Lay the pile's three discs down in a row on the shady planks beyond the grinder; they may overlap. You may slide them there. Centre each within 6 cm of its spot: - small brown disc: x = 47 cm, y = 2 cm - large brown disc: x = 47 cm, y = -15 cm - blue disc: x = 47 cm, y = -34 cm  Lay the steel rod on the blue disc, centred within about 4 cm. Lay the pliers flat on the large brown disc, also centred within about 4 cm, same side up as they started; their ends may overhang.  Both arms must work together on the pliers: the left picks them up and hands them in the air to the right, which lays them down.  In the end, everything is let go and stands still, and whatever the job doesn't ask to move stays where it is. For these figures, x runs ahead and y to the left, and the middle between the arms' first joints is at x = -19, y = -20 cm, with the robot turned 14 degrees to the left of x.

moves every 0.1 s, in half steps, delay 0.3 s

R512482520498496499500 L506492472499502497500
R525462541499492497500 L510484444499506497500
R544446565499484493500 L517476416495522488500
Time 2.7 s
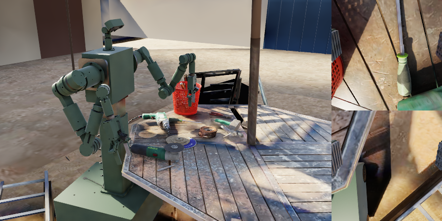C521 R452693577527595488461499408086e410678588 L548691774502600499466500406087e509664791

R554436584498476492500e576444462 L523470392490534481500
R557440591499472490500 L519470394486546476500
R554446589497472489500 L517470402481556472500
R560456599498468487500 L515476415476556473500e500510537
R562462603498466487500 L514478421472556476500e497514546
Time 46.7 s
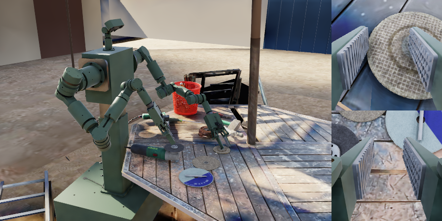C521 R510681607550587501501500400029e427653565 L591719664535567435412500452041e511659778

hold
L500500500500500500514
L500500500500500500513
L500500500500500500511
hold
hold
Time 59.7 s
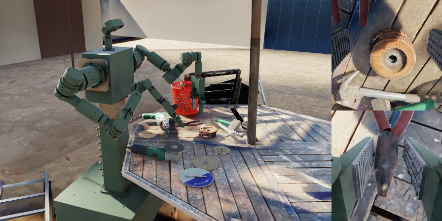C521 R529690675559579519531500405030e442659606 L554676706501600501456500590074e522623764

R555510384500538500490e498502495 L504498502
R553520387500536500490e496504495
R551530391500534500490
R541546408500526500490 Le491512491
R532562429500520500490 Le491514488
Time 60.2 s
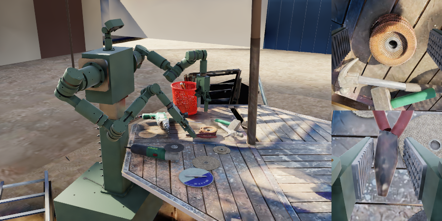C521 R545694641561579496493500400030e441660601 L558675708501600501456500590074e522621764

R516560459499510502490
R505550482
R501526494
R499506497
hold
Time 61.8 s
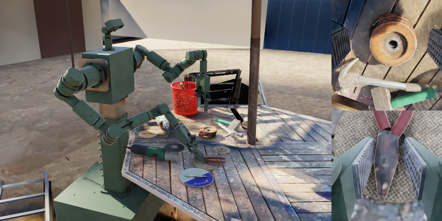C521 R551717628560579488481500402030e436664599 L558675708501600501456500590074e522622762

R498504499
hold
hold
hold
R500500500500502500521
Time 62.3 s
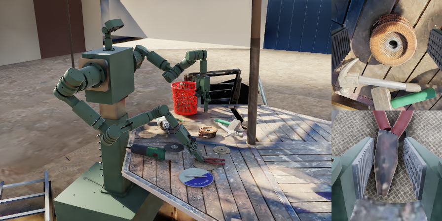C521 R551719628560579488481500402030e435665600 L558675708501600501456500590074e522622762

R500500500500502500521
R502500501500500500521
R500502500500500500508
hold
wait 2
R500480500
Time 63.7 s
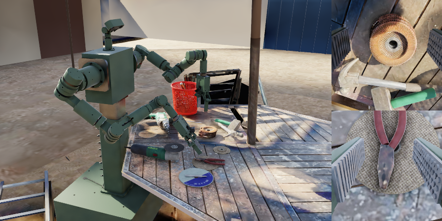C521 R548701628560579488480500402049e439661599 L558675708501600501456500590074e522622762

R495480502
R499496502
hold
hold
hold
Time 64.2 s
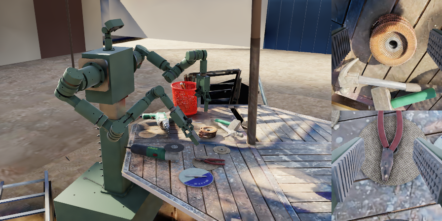C521 R545693629560579488480500402049e441659598 L558675708501600501456500590074e522622762

hold
hold
hold
hold
hold
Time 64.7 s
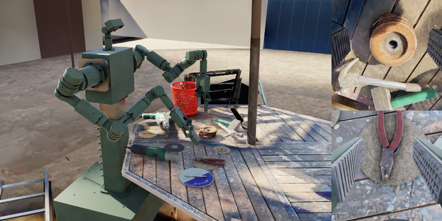C521 R545693629560579488480500402049e441659598 L558675708501600501456500590074e522622762

hold
hold
hold
hold
hold
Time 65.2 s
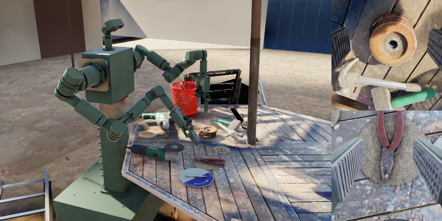C521 R545693629560579488480500402049e441659598 L558675708501600501456500590074e522622762

done
